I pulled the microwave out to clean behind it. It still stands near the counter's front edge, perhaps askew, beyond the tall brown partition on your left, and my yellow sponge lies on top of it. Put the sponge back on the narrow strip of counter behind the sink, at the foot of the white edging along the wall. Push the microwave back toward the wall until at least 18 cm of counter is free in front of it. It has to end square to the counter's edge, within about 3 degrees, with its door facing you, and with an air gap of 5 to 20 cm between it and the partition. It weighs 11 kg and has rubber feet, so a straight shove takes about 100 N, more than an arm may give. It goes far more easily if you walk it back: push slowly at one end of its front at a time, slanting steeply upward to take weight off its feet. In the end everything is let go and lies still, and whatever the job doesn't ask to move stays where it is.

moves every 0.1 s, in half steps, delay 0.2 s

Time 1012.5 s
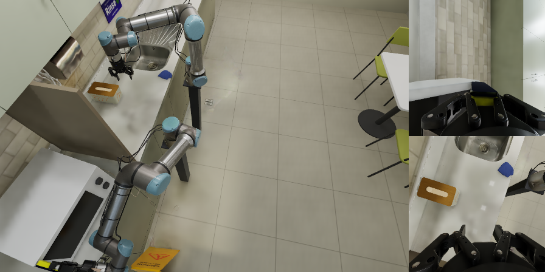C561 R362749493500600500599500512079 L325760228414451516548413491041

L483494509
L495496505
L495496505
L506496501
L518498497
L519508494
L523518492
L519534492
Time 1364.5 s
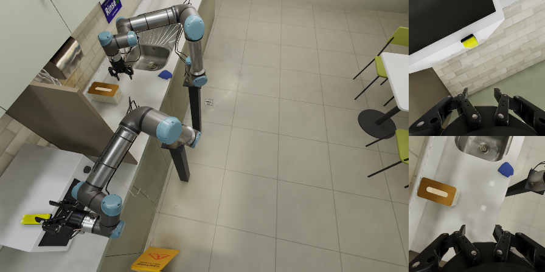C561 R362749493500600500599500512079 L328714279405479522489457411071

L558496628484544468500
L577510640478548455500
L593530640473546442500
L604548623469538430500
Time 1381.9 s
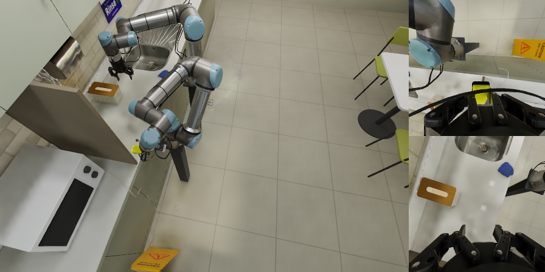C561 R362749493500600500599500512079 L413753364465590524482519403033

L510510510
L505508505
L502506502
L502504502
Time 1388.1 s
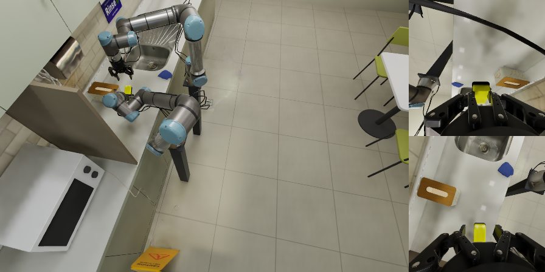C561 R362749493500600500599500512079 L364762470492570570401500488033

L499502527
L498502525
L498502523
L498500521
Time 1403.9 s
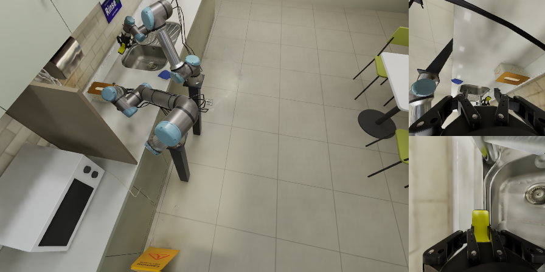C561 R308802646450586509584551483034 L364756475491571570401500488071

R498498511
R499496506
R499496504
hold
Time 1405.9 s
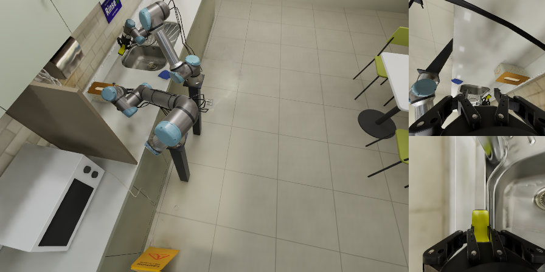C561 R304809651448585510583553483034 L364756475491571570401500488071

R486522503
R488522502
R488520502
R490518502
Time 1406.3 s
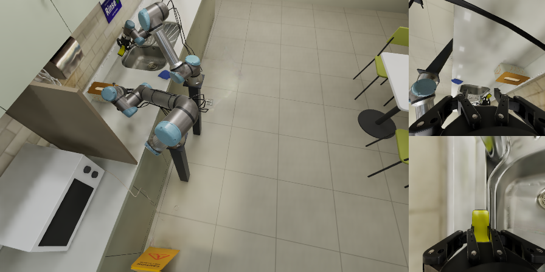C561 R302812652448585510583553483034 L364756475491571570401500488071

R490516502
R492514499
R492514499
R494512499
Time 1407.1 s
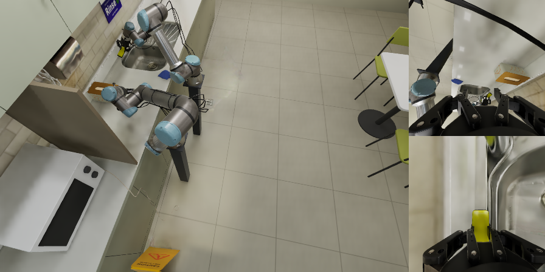C561 R300815652448585510583553483033 L364756475491571570401500488071

R494508501
R494508501
R496508501
R496508501
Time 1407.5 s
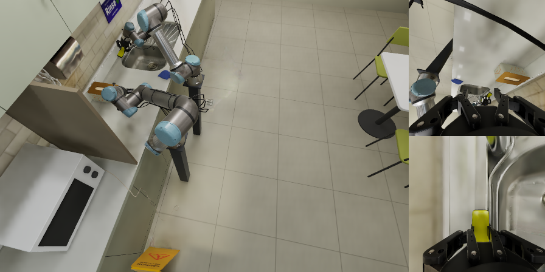C561 R300816652448585510583553483033 L364756475491571570401500488071

R496508501
R496508501
R496508499
R496508499
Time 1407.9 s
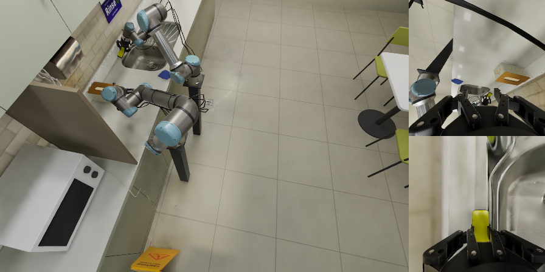C561 R299817652448585510583553483033 L364756475491571570401500488071

R496508499
R496506501
R498504500
hold
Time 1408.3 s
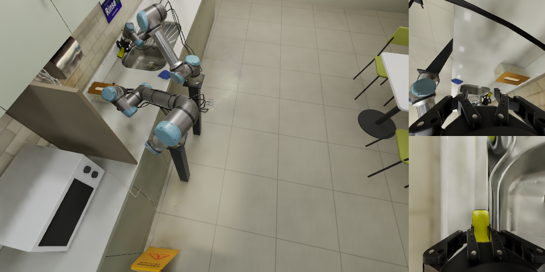C561 R299818652448585510583553483033 L364756475491571570401500488071

hold
R500502500500500500525
R500502500500500500525
R500502500500500500525
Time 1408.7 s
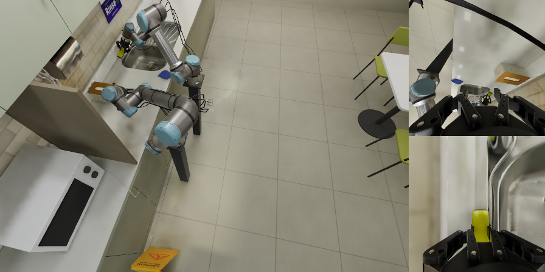C561 R299818652448585510583553483033 L364756475491571570401500488071

R500502500500500500525
R500500500500500500522
R500500500500500500506
hold
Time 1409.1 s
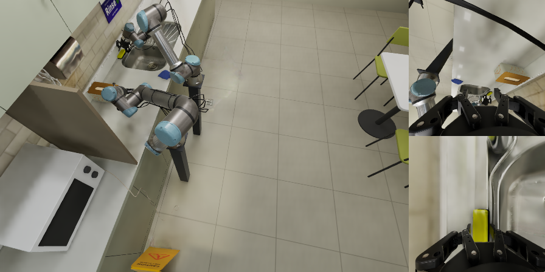C561 R299818652448585510583553483052 L364756475491571570401500488071

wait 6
R506490497
R511480496
R517470495
R524462496
R520470496
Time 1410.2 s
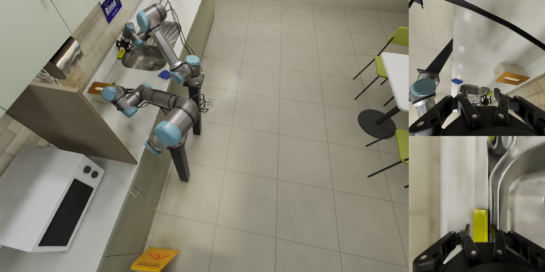C561 R299817652448585510583553484058 L364756475491571570401500488071

R522468496
R522466496
R524462496
R526460495
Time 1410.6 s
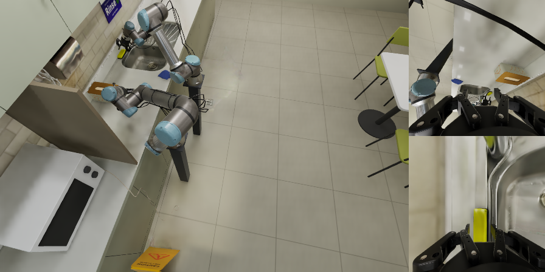C561 R301813652448585510583553484058 L364756475491571570401500488071

R522468496
R522468496
R522466496
R518474497
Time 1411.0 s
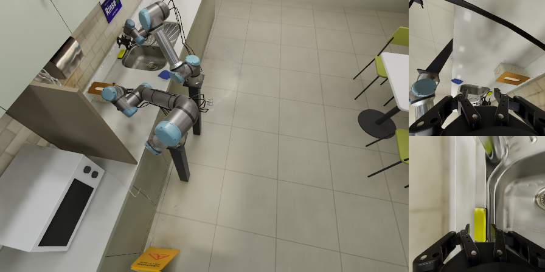C561 R304809651448585510583553484058 L364756475491571570401500488071

R514480497
R510488498
R506494499
R504496499
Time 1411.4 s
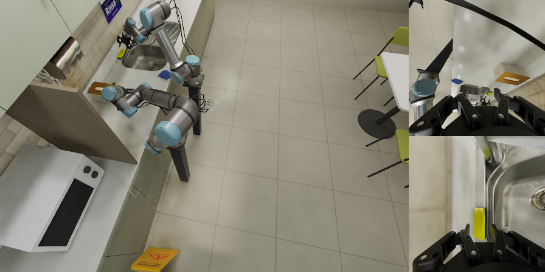C561 R306806651448585510583553484058 L364756475491571570401500488071

hold
hold
hold
hold
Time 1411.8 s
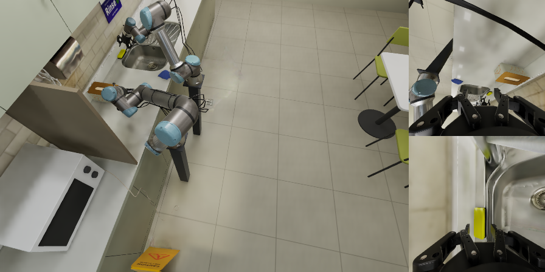C561 R306805651448585510583553484058 L364756475491571570401500488071

hold
hold
hold
hold
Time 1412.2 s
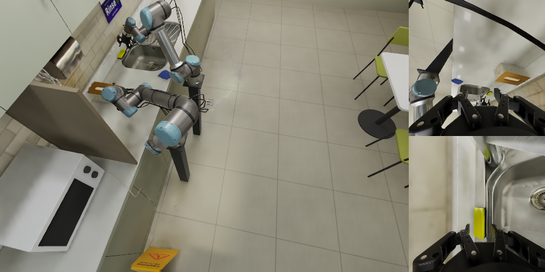C561 R306805651448585510583553483058 L364756475491571570401500488071

hold
hold
hold
hold
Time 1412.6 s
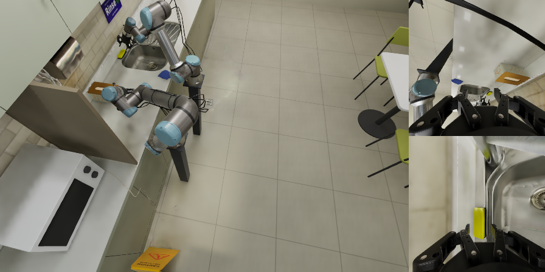C561 R306805651448585510583553483058 L364756475491571570401500488071

hold
hold
hold
hold
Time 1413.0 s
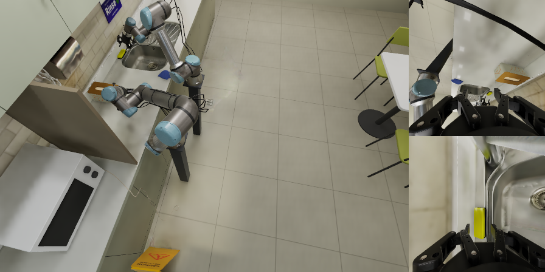C561 R306805651448585510583553483058 L364756475491571570401500488071

done
